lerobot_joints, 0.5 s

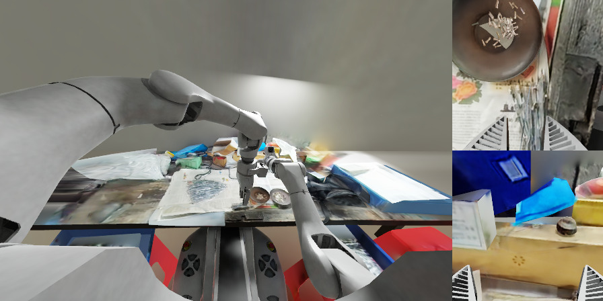R joints -68 0 -1 -101 0 -53 0, 506 -212 95, 90 3 -44, 3 -100 -1, 119. L joints -20 -5 119 -71 -87 65 -25, 213 -66 39, 1 0 -100, -98 -19 -1, 39. Base. Camera -244 27 554, 89 0 -46, 0 -100 1
{"right_j1.pos": -68.4, "right_j2.pos": 0.3, "right_j3.pos": -1.1, "right_j4.pos": -101.2, "right_j5.pos": 0.2, "right_j6.pos": -53.3, "right_j7.pos": 0.2, "right_grip.pos": 99, "left_j1.pos": -19.6, "left_j2.pos": -5.5, "left_j3.pos": 118.7, "left_j4.pos": -70.6, "left_j5.pos": -86.7, "left_j6.pos": 65.3, "left_j7.pos": -25.2, "left_grip.pos": 32, "forward.pos": 0.0, "left.pos": 0.0, "turn_left.pos": 0.0}

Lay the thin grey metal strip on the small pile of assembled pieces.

{"right_j1.pos": -68.4, "right_j2.pos": 0.3, "right_j3.pos": -1.1, "right_j4.pos": -101.2, "right_j5.pos": 0.2, "right_j6.pos": -53.3, "right_j7.pos": 0.2, "right_grip.pos": 99, "left_j1.pos": -30.2, "left_j2.pos": -4.5, "left_j3.pos": 118.3, "left_j4.pos": -76.2, "left_j5.pos": -94.0, "left_j6.pos": 67.4, "left_j7.pos": -26.5, "left_grip.pos": 33, "forward.pos": 0.0, "left.pos": 0.1, "turn_left.pos": 0.0}
